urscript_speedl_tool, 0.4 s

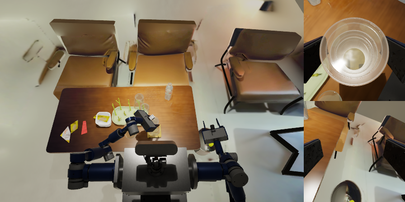R 420 1242 532, 3 38 93, 95 -31 10, 86. L 10 1218 527, 48 82 32, 56 0 -83, 72. Camera 1414, -1 87 50, 100 1 0

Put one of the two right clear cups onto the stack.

speedl(in_tool([0.000, 0.000, 0.000, 0.00, 0.00, 0.00]), a=5) # right
rq_move(0) # right
speedl(in_tool([0.001, 0.001, 0.000, -0.01, 0.01, -0.01]), a=5) # left
rq_move(0) # left
